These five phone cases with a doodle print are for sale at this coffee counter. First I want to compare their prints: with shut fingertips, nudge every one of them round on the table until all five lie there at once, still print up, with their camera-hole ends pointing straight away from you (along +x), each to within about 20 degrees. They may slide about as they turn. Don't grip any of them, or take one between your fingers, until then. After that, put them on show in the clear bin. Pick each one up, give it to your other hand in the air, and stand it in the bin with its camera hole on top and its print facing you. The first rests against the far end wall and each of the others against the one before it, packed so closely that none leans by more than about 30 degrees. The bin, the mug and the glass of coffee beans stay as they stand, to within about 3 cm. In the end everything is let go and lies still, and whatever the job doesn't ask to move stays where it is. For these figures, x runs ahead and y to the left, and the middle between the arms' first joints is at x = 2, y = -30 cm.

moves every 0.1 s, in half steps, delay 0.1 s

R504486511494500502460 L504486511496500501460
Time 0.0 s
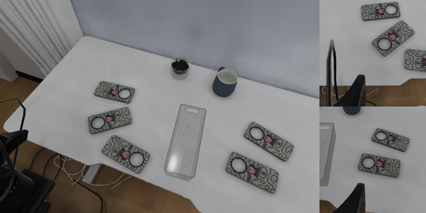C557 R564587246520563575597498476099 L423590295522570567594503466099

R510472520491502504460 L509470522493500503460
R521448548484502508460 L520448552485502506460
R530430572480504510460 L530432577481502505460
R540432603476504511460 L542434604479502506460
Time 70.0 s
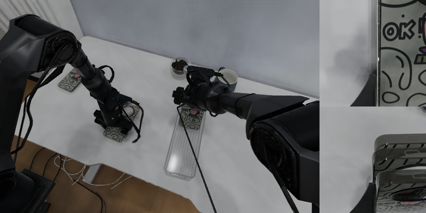C557 R530645348513585551597500474080 L458678336498600495592500461080

R502504495 L500502500500500500491
R501502497498500501520
R499500498498500501520
R499500498501500502513
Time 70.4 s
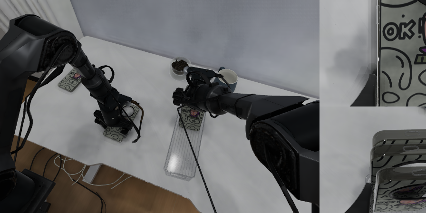C557 R530646347513585551597500474097 L458678336498600495592500461080

hold
hold
R501496502
R501496502
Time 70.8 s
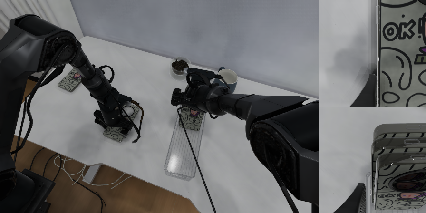C557 R530646347513585550597501474098 L458678336498600495592500461080

R501496502
R496478484 L500470500
R491460467 L500442500
R486436452501504502500 L513394478506514504490
R478418444500508504500 L522356453510528509490
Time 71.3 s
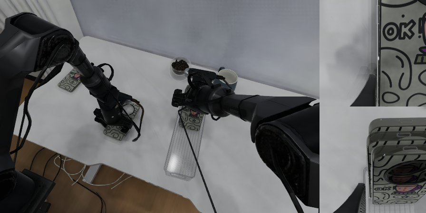C557 R529642343512585551597502474098 L459672336498600497592500461080

R480406459499522513500 L527338425523546515490
R481404473497536525500 L525334409532556517490
R468388484492548542500 L510332410548558514490
R453370488490552553500 L499330419559558507490
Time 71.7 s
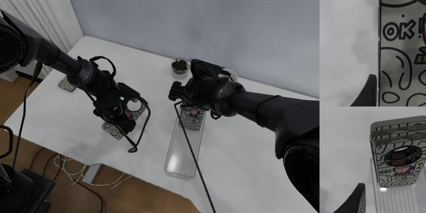C557 R526627338511587548590512458098 L465646324494599515577514437080

R424364480484546564500 L490342440565550496490
R405370470479538568500 L487354456566544487490
R381396452469520570500 L486390475554532484490
R363416439463508570500 L487420488541522484490
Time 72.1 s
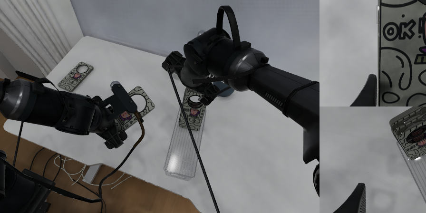C557 R513607336490591540567536434098 L466623315508588547558534426080

R361444429458494563500 L489454498524510491490
R364462426458486557500 L490476502513502495490
R393480439465484542500 L488486502506500500490
R419494450473484530500 L488490502
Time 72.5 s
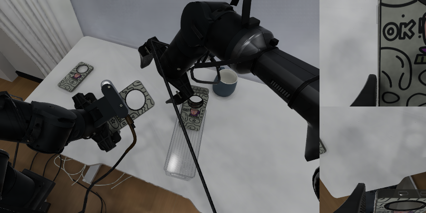C557 R493599326460589520555541427098 L466618314514583554557538427080

R451498467483488517500 L488490502
R472500483491492510500 L487492501
R484498491495494504500 L489494500
R487500494 L494496500
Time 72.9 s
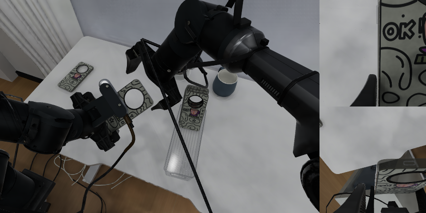C557 R488598323454588513555540426098 L465617314514583555557539427080

R489500494 L496498501
R489500494
R492500495
R494500496
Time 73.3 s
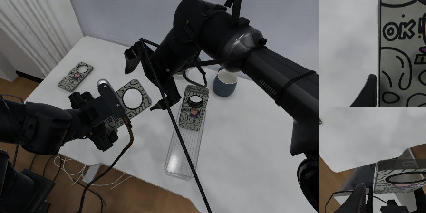C557 R487598322453588512555540427098 L464617314514582555556539427080

hold
hold
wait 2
R489518504
R479536508501502502500
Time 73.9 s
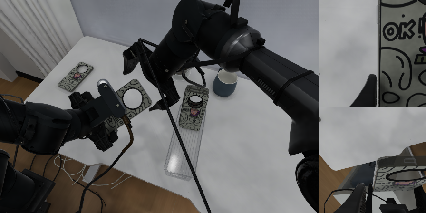C557 R487599322453588511556539427098 L464617314514582555556539427080

R474544510
R475544512
R486532508
R494518507
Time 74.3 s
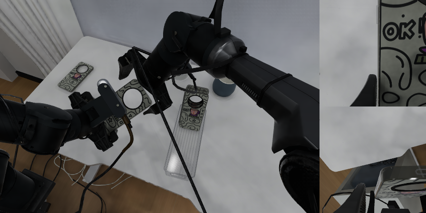C557 R483605323452587511556540427098 L464617314514582555556539427080

R500508504
R501504504
R501504504
R501504504
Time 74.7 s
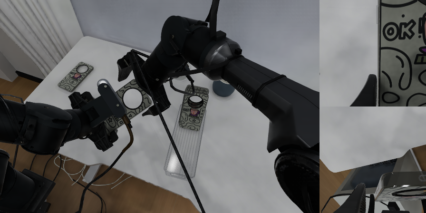C557 R483606323452587511555540427098 L464617314514582555556539427080

R501504502501500502472
R503502501501500502472
R503502501500500500485
R501498502500500500491 L504500499
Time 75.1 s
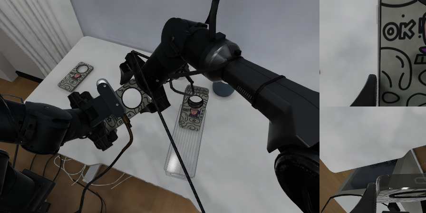C557 R482606323452587511555540427080 L464617315513582555557540428080

R503498501502500499491 L504500499
R503498501502500499491 L504500499
L504500499
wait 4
L502500499500500500519
L502500499500500500519
L502500499500500500513
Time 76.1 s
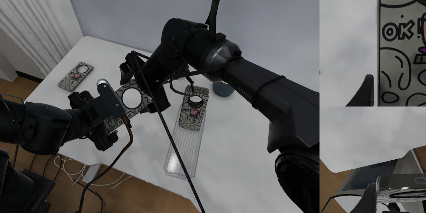C557 R483607323452587512555540427080 L464617314514582555556539427096

L500500500
hold
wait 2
L485484482
L471470464
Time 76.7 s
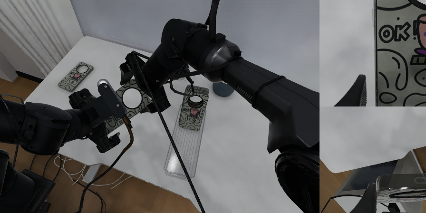C557 R483607323452587512555540427080 L464616314515582555556539427097

L462466457
L456472459
R523510510507498491490 L467486474499496503500
R545524523514494480490 L476496488
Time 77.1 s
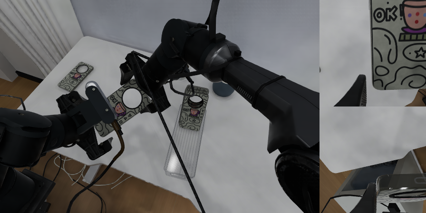C557 R483607323453587512556540428080 L461610307516582555556539427097

R589542541525482458490 L483504496
R623556558536474443490 L487504499
R645560564538466432490 L487504499
R652554566538462427490 L487504501
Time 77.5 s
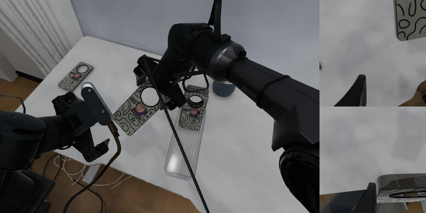C557 R500614330475594522574533442080 L460610307516582555556539427097

R643538560535458429490 L500504517495490510500
R634530558531456430490 L514502535490484519500
R606524551523462444490 L529508581480474527500
R581524550517470455490 L539518613472468532500
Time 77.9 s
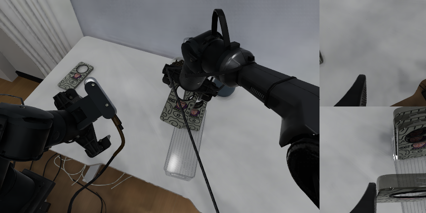C557 R523619340504593536593510465080 L461611312504585552559540430097

R549532543509480473490 L529536643466468528500
R528546539503488486490 L518548658463470521500
R510538526500494494490 L492562662465474514500
R502522516 L476570659466478507500
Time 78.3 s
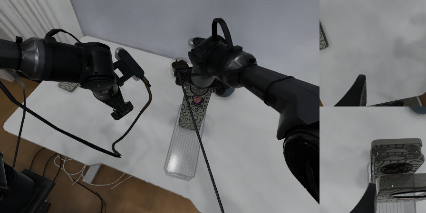C557 R529623345511591540596501472080 L465617337483593533567536435097

R500510511 L451576652470480501500
R498508507 L438578646473480496500
R498508507 L420580638476482492500
R498510505 L411580631479484491500
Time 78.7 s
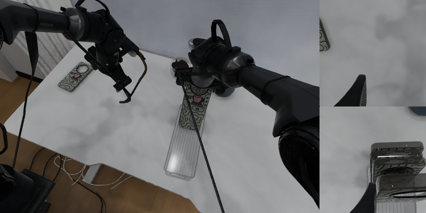C557 R530623346511591540596501472080 L455630362480597516575525439097

R498508505 L397582617482486488500
R499506503 L387584608486486486500
L377584597490486485500
L369584589492486486500
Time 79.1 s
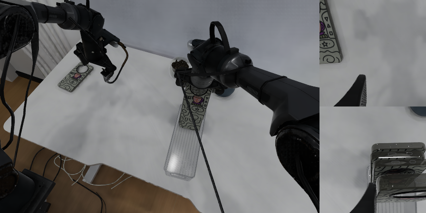C557 R529624346511591540596500473080 L437644380485599504582514445097

L362586577494486485500
L356586566496488484500
L361580551501488485500
L367574538501490485500
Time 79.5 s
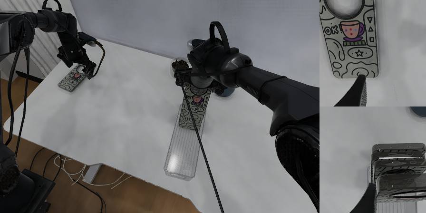C557 R529624346511591540596500473080 L414657391494600500587506451097

L396556525502492489500
L423542517503494492500
L457524510502496495500
L484512508
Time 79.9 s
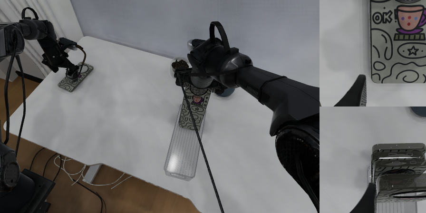C557 R529624346511591540596500473080 L400665393498600500590501456097

L494506507
L497504503
L497504503
L498504505
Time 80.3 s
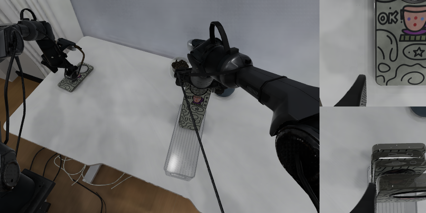C557 R529624346511591540596500473080 L400665394499600501589501455097

L497504503
L496504501
hold
hold
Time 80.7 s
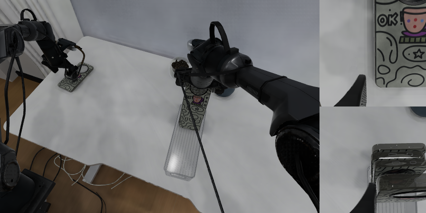C557 R529624346511591540596500473080 L399666394500600501590501455097

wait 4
R499528498 L499522503
R498558494 L499544503
R496588491 L497556503
R495604487499500503490 L498558505
